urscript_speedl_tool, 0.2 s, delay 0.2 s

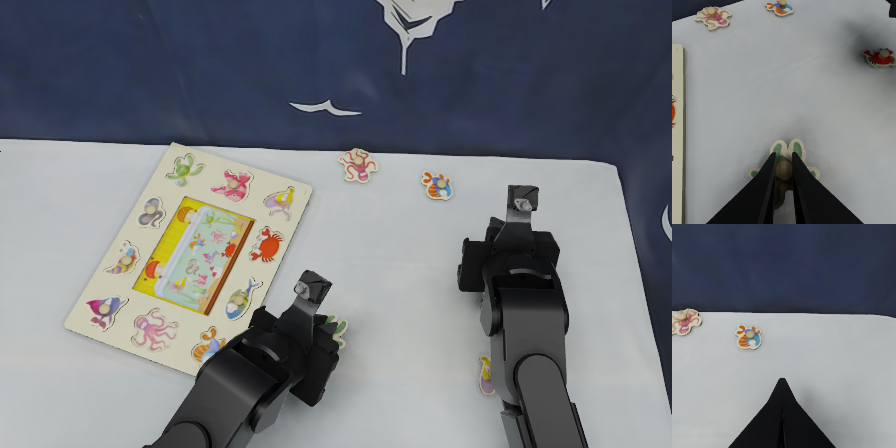R 192 668 354, 3 50 87, 100 0 -4, 0. L -12 691 234, 46 66 59, 82 -6 -57, 12. Camera 747, 0 88 47, 100 0 0

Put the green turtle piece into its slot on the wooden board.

speedl(in_tool([0.000, 0.000, 0.000, 0.00, 0.00, 0.00]), a=5) # right
rq_move(255) # right
speedl(in_tool([0.064, -0.110, 0.042, 0.28, 0.01, -0.35]), a=5) # left
rq_move(255) # left
